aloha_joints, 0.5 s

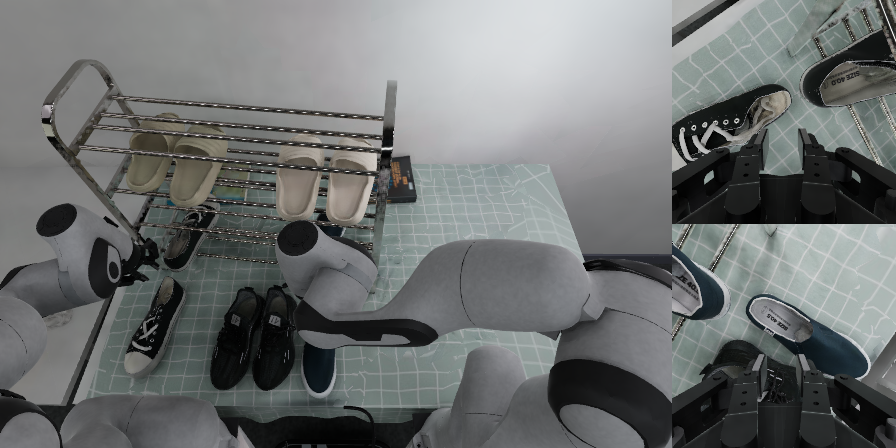R joints 78 -18 -27 -148 -17 132 81, 277 20 216, 7 -2 -100, -89 -46 -5, 28. L joints -2 -29 27 -161 11 144 -82, 369 435 214, 19 -3 -98, 76 -62 17, 28. Camera -84 -36 1091, 55 0 -83, -2 -100 -1
[-0.037, -0.505, 0.469, -2.810, 0.199, 2.510, -1.434, 0.33, 1.362, -0.320, -0.477, -2.589, -0.291, 2.309, 1.410, 0.32]

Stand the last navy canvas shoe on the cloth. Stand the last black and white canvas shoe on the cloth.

[0.012, -0.456, 0.351, -2.801, 0.222, 2.573, -1.692, 0.33, 1.251, -0.250, -0.416, -2.562, -0.387, 2.398, 1.833, 0.32]
